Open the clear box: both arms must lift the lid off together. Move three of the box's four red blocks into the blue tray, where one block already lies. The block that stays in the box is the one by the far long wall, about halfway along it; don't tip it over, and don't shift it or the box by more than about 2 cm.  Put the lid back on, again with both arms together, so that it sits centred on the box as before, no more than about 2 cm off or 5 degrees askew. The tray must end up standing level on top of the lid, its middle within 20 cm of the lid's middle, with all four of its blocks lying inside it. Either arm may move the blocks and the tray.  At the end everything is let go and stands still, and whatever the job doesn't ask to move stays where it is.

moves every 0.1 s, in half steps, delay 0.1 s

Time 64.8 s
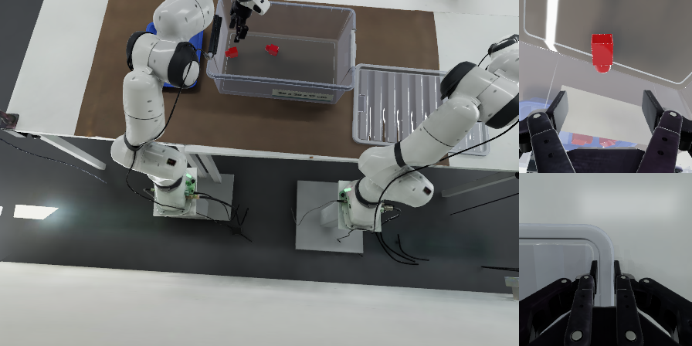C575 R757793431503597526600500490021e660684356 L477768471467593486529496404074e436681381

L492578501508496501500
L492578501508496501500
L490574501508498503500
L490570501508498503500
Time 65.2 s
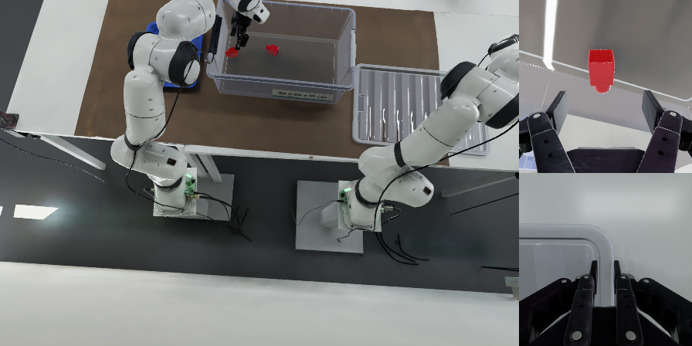C575 R757793431503597526600500490021e660684356 L478779471468594486529496404074e436683383

L490562503508498503500
L488554505508498505500
L488542505508498505500
L489536507510498505500
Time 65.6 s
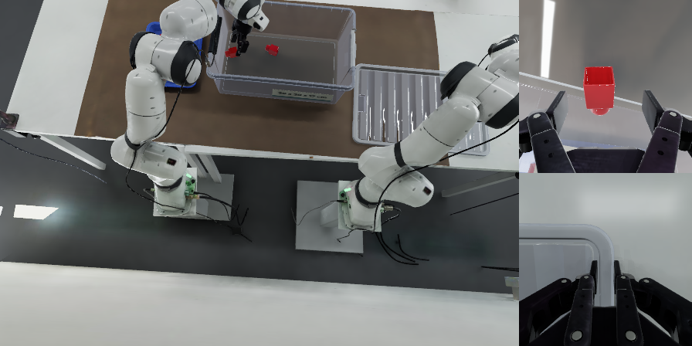C575 R757793431503597526600500490021e660684356 L478787470469594485529495405074e436685384

L489528507510498505500
L489524507510500505500
L487522507510500505500
L487520507510500505500
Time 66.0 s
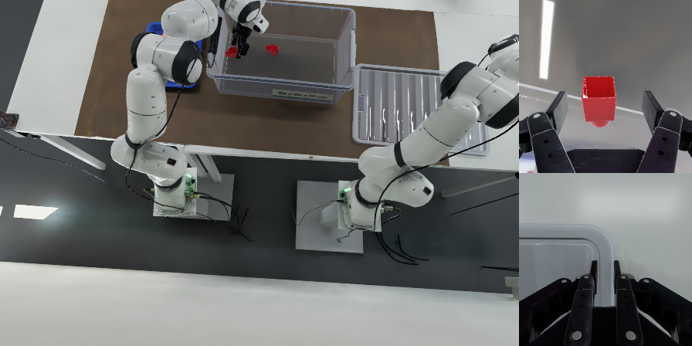C575 R757793431503597526600500490021e660684356 L478790470469594485530495405074e437686385

L487518507510500505500
L487516507510500505500
L489512507510498505500
L489510507510498505500
